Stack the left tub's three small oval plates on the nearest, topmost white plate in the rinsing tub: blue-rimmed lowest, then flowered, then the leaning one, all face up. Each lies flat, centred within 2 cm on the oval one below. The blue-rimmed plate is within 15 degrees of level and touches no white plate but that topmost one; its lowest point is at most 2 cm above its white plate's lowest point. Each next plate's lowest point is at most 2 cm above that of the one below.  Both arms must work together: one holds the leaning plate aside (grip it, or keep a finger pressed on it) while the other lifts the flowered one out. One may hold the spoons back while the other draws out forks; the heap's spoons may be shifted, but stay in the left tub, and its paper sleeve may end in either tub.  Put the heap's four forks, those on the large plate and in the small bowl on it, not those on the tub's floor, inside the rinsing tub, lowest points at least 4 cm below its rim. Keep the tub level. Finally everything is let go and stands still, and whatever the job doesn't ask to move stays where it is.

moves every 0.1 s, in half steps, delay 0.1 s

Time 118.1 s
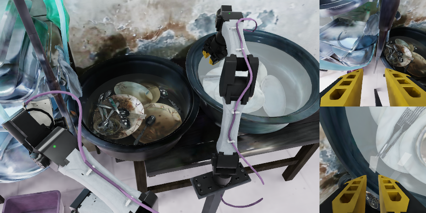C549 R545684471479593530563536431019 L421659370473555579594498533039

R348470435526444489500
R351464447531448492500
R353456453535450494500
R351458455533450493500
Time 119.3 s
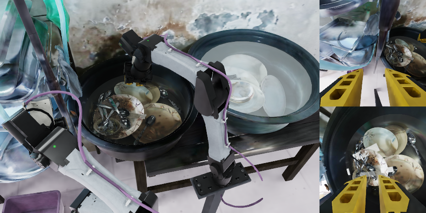C549 R468689440470591527595526516019 L421659370473555579594498533039

R380546476521464500500
R396560485520470502500
R405570491520474504500
R418568495517478505500
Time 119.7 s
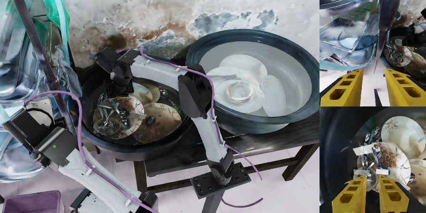C549 R454700434469591527592521533019 L421659370473555579594498533039

R426562497515480506500
R441534502514486510500
R455510506511490512500
R467488507511494512500
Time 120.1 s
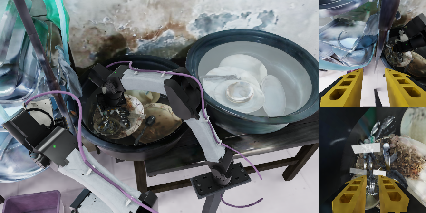C549 R446714432469591526588518543019 L421659370473555579594498533039

R473480507509498511500
R482482511508500509500
R490484514506502508500
R490486512505502506500
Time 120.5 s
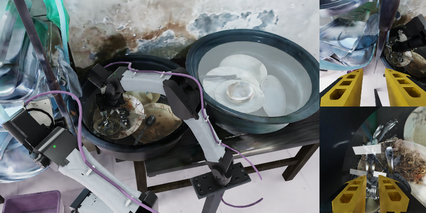C549 R444713433467590528588519544019 L421659370473555579594498533039

R491486510505500506500
R490486507505500506500
R490486507505500506500
R490486507505500506500
R490486507505500506500
R489486509504500507500
R490486507504500507500
R490486507502500507500
R490484505503500505500
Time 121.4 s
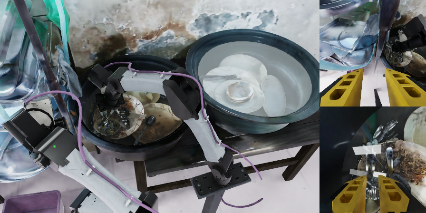C549 R444713433467590529588518544019 L421659370473555579594498533039

R488484507502500507500
R488484507502500507500
R488484507502500507500
R488490507502500507500
R488496507502500507500
R485512510503500505500
R487528511503498505500
R488538511
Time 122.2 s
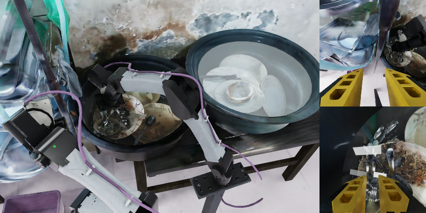C549 R443715434466589529588519544019 L421659370473555579594498533039

R488540511
R486528513502498507500
R485520515504500507500
R491520510
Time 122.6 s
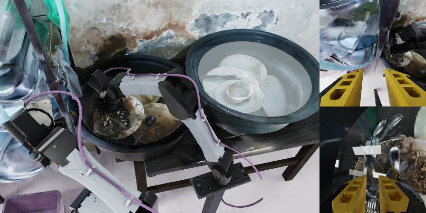C549 R442720435465589530587519546019 L421659370473555579594498533039

R495522509
R500520506
R505518504
R508516502
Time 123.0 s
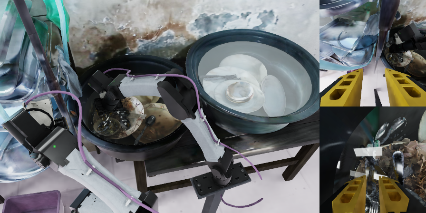C549 R441721435463588531586520546019 L421659370473555579594498533039

R508516502
R508516502
R508516502
R508516500
R508516502
R508516500
R508516500
R508516500
R508516500
R508516500
R513514504
R519514506
R521514506
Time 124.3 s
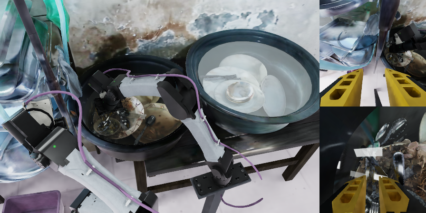C549 R441721436462587531586521546019 L421659370473555579594498533039

R522514502495500496500
R523518498493500494500
R523522494493500494500
R523524492494500492500
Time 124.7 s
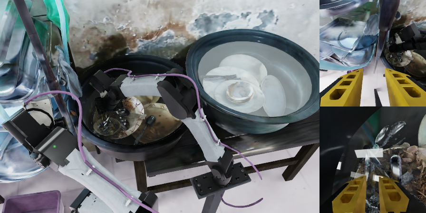C549 R440721437460586532586522547019 L421659370473555579594498533039

R522524490492500491500
R522520488492500491500
R522518488491500489500
R523520486491500489500
R522518488491500489500
R520518487493502490500
R520518487492502491500
R520518487492500491500
R522518488493500490500
R522518488491502489500
R523520486491500489500
R522518488493500490500
R520518487492502491500
R520518487492500491500
R522518488491500489500
R523520486491502489500
R511514491491500489507
R502510494492500491507
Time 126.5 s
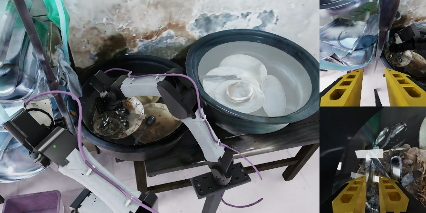C549 R440721438460585533585523547021 L421659370473555579594498533039

R502510494493502490512
R506510493492502491509
R511512491492502491505
R513512489492502491500
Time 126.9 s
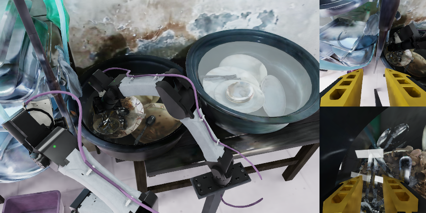C549 R438721438460586532585523547033 L421659370473555579594498533039

R513512491492502491500
R513512491492502491500
R513512489492502491500
R513512491492502491500
R513512491492502491500
R513510491492502491500
R513512489492502491500
R513512491492502491500
R513512491492502491500
R513512491492502491500
R513510491492502491500
R513510491492502491500
R513512489494502492500
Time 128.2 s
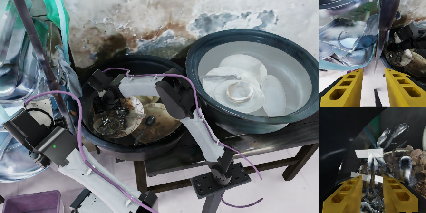C549 R438721438460586532586522547033 L421659370473555579594498533039

R513510491494502492500
R513510491494502492500
R515500490494502492500
R518490487492502491500
R516474488492502491500
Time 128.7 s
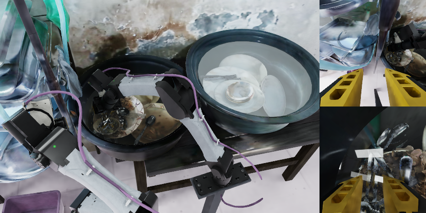C549 R439721438461586531586522547033 L421659370473555579594498533039

R514458487494502492500
R518456480495502494495
R517454476498502499495
R509460482503502505490
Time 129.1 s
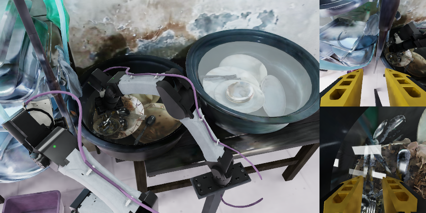C549 R442722436467590527587518546029 L421659370473555579594498533039

R504462487505502510490
R501464490505502512491
R495464494505502512495
R493462494505502510500
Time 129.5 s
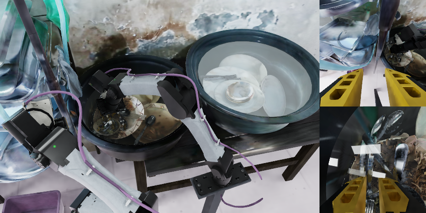C549 R444723435467590528587518546017 L421659370473555579594498533039

R496462493504502509500
R496462493504502509500
R496462493504502509500
R497464497504502507500
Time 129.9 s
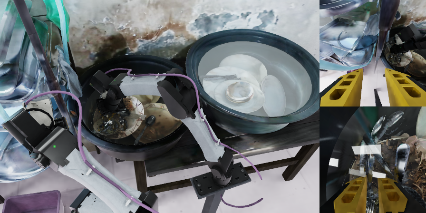C549 R444723435467590528587518546016 L421659370473555579594498533039

R498466499504502507500
R498466499504502507500
R497466497502502507500
R495466494502502507500
R495466494504502507500
R495466494504502507500
R495466494504502507500
R495466494504502507500
R495466494502502507500
R499468498502502507500
R498468499503502505500
R498468499503500505500
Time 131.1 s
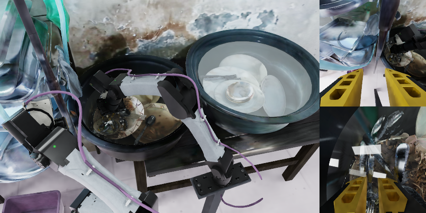C549 R444723435466590528587519545016 L421659370473555579594498533039

R498468499503500505500
R498468499503500505500
R496468499503500505500
R496468499505500506500
R498468499503500505500
R498468499503500505500
R496470499503500505500
R496468499505500506500
R496472499503500505495
R496474499503500505495
R496480499
R498486499501500502500
R498488499501500502495
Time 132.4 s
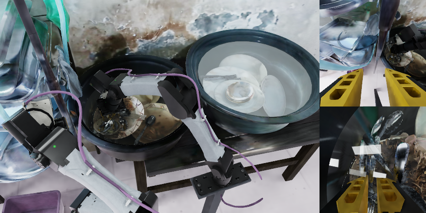C549 R444722435466590528587519545012 L421659370473555579594498533039

R498488499501500502495
R498488499502500501495
R498488499502500501495
R498488499501500502495
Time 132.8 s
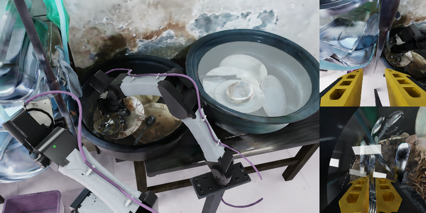C549 R444722435466590528587519545008 L421659370473555579594498533039

R498490499501500502505
R498490499
R498488499
R498490499
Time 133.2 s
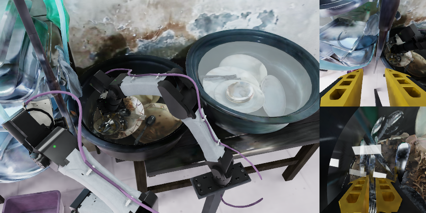C549 R444722435466590528587519545008 L421659370473555579594498533039

R498490499
R498488499
R498488499
R498490499
R498488499
R498490499
R498490499
R498490499
R496478499509500505500
R494468500518500509500
R496446499531500515500
R493426502542502520500
R489404509555504526500
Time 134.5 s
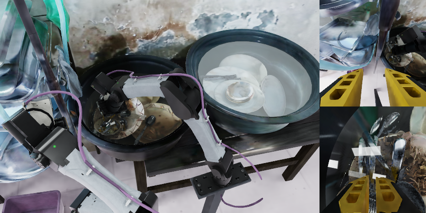C549 R447721433465587535587517546008 L421659370473555579594498533039

R482386518566506532500
R475370536567510534500
R472356554565514533500
R481344574549522527500
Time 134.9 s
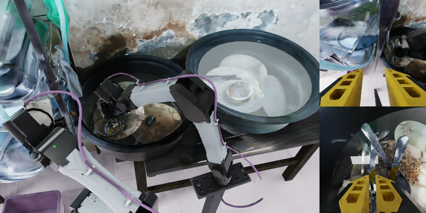C549 R448712434461574555588511547008 L421659370473555579594498533039

R496340578534530520500
R521340571515538515500
R549346562499546512500
R597394545488550507500
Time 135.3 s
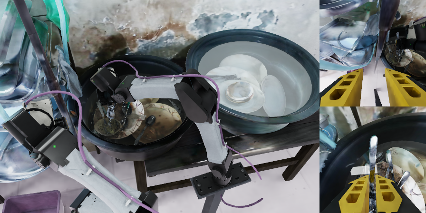C549 R448693443465566567593513535008 L421659370473555579594498533039

R632434526482552503500
R638458513481548501500
R626462509485544502500
R593472504491532502500
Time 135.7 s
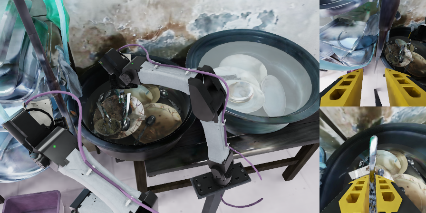C549 R466686447481572567598515511008 L421659370473555579594498533039

R562480501495522503500
R534484499499514502500
R516482501501508502500
R512478503503506503500
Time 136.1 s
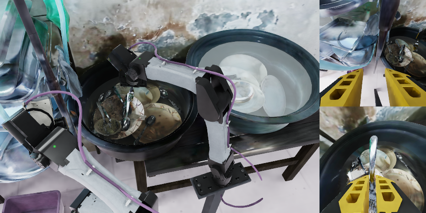C549 R473686447487575565599515503008 L421659370473555579594498533039

R508476507505506504500
R507474506507504504500
R506474508507504506500
R506474508507504506500
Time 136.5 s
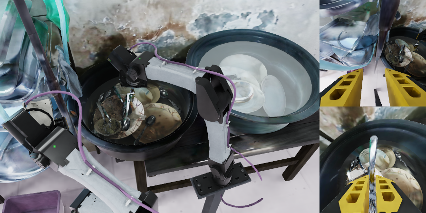C549 R474686446488576564599514502008 L421659370473555579594498533039

R506474508507504506500
R504472507507504506500
R504472507507504506500
R504474507507504504500
R504476507507504504500
R504476507507504504500
R502476507507502504500
R502476507505502504500
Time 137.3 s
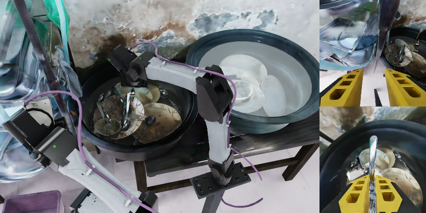C549 R474686447488575565599514501008 L421659370473555579594498533039

R510472509505500506500
R516468511505498506500
R550462523503498503500
R578460533500496500500
R610458544499492498500
R627458549497490495500
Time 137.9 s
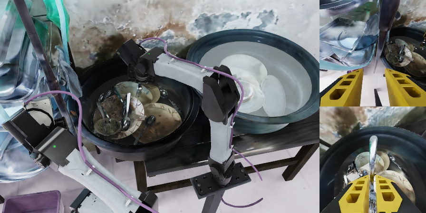C549 R487682453491575565599515497008 L421659370473555579594498533039

R631460550496486493500
R625462549494482492500
R623468550495478490500
R619468551494476492500
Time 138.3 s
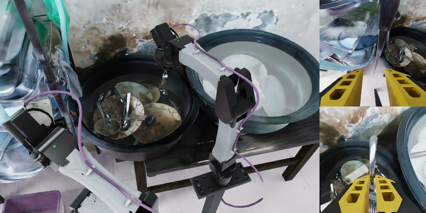C549 R513677463496578563599511494008 L421659370473555579594498533039

R617470555496476493500
R613468562499476496500
R612474568501476496500
R612488574499474498500
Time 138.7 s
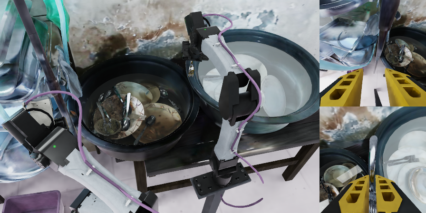C549 R539674471499580561600506493008 L421659370473555579594498533039

R613500576497474497500
R613502576497474497500
R611498576499476498500
R613496576501476496500
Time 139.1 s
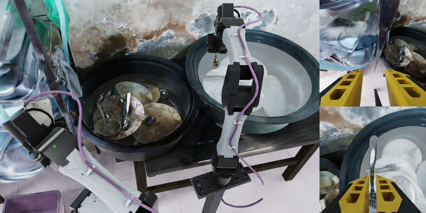C549 R563675482500582558600503495008 L421659370473555579594498533039

R615498577503476497500
R620504576503476497500
R618510574503478497500
R617516571503480497500
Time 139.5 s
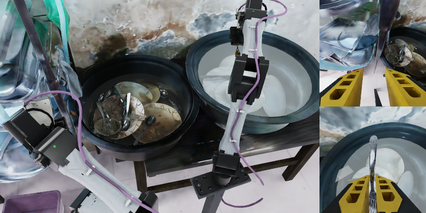C549 R588674494502581559600500497008 L421659370473555579594498533039

R603544563503480497500
R588572557503482497500
R555614535493482502500
R534628533493484504500
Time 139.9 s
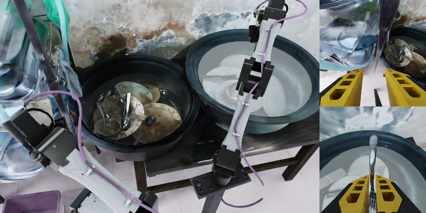C549 R607683501504581558600496498008 L421659370473555579594498533039

R519628535494486505500
R519614541503488503500
R516592546510488501500
R515588542510490501500
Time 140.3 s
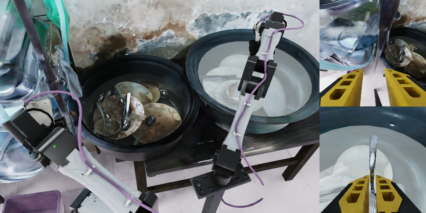C549 R609702500501586550600499500008 L421659370473555579594498533039

R510574538512490501500
R504568537512490501500
R503552534510490501500
R501538532510492503500
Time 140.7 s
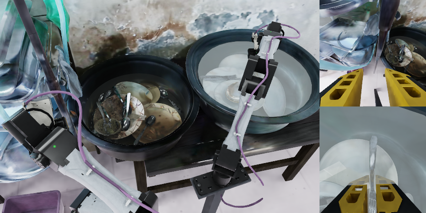C549 R610712501500587550600499501008 L421659370473555579594498533039

R501524532512492501514
R499524527510492503513
R497526524507492504507
R496522522507492504500
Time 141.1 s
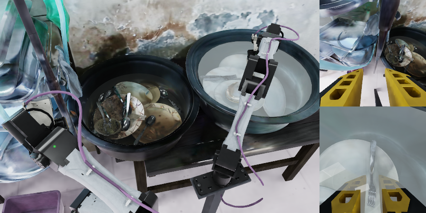C549 R611713502501586551600498501020 L421659370473555579594498533039

R496520522507492504500
R496520522507492504500
R496522520507492504500
R496522520507492504500
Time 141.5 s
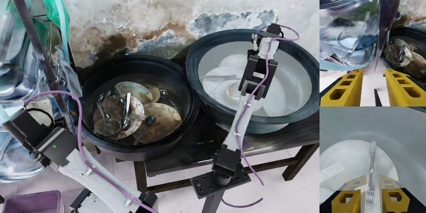C549 R611712503501586552600498501020 L421659370473555579594498533039

R494522519505492504500
R494518519505492504500
R496518520507492504500
R496518520507492504500
R496518520507492504500
R494518519505492504500
R494518519505492504500
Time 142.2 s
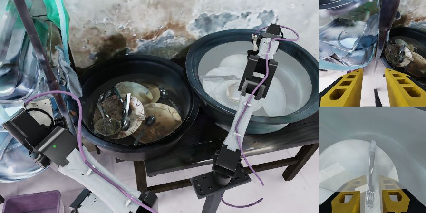C549 R611713503501585552600498501020 L421659370473555579594498533039

R495518517505492504500
R497518516505494504500
R497516516505494504500
R497518516503494503500
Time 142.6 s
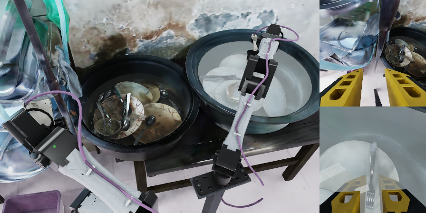C549 R611713503501585553600498502020 L421659370473555579594498533039

R496518513503494503500
R496518513503494503500
R498516514503494503500
R498516514503494503500
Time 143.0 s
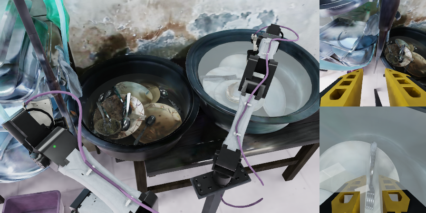C549 R611713503500585553600498502020 L421659370473555579594498533039

R498516514503494503500
R496516513503494503500
R498516514503494503500
R499512512
R501504513
R501500513506496502500
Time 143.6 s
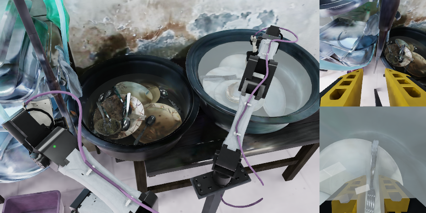C549 R610715504499585552600500503020 L421659370473555579594498533039

R501498513
R501500513
R501500513
R501500513
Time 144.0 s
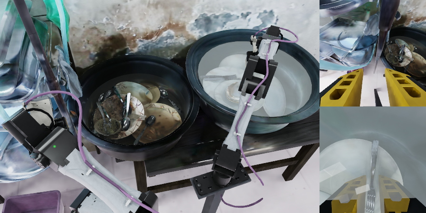C549 R610715504498585552600500503020 L421659370473555579594498533039

R501500511
R501500511
R501500511
R501500511
R500486508
R498472508504496501500
R497442503506496500500
R494418498504496501500
R474392482501492502500
R454368470499490504500
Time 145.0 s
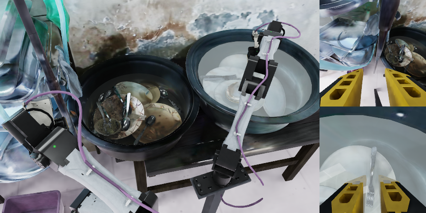C549 R611703505500583556600498504020 L421659370473555579594498533039

R429372450495490509500
R411374435493490510500
R376416427486488513500
R351422426487486511500
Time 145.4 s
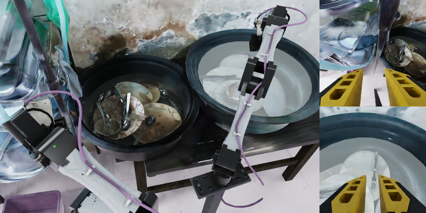C549 R604689499496584554600500507020 L421659370473555579594498533039

R331430422491486510500
R328444425493488508500
R336464428496490507500
R346472441498494506500
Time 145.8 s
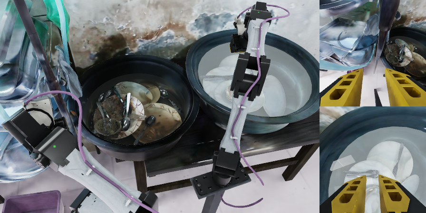C549 R579684488487588545598507516020 L421659370473555579594498533039

R352474445501496504500
R353470447503496505500
R352470443504496507500
R352468443504498507500
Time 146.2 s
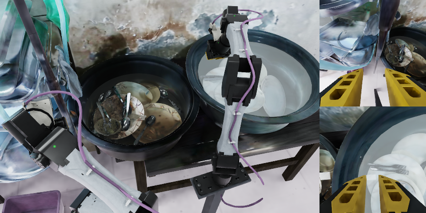C549 R552685477480590538596511524020 L421659370473555579594498533039

R353470441504498507500
R353472441502498507500
R353476439502500509500
R355478439500500508500
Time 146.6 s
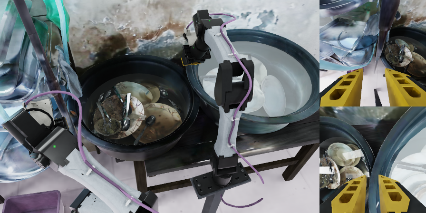C549 R523684466473591533593516532020 L421659370473555579594498533039

R355480441499500510500
R353480445499500510500
R352482445499502510500
R350482448499502510500
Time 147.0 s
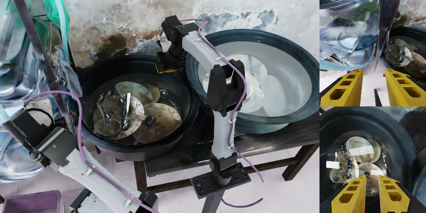C549 R497684454467591527590521538020 L421659370473555579594498533039

R352490449497502510500
R357498446492502506500
R359510453496502507500
R359516461497502510500
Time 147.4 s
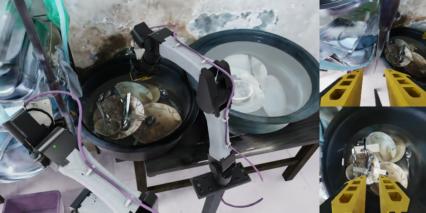C549 R472685444462590521587527542020 L421659370473555579594498533039

R377544464498502508500
R387560472498504508500
R402572480500504506500
R411582483502504507500
